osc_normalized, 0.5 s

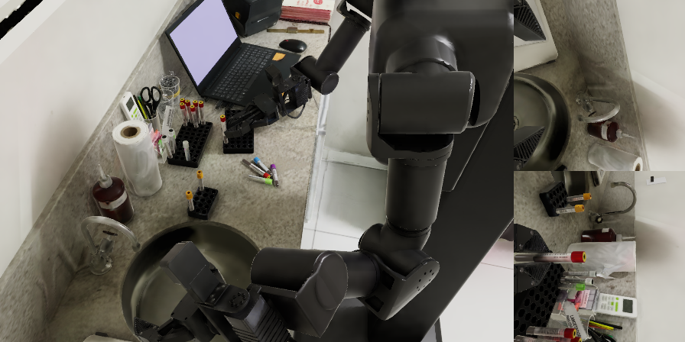R 400 -155 82, 74 64 -23, 65 -76 0, 11. L 376 442 241, 76 -31 -58, -38 -92 -1, 103. Camera 145 741 932, 12 -66 -74, -98 -18 0

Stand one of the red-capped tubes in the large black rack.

[0.005, -0.003, -0.069, -0.011, 0.010, 0.001, 1.00, 0.000, 0.000, 0.000, 0.000, 0.000, 0.000, -1.00]
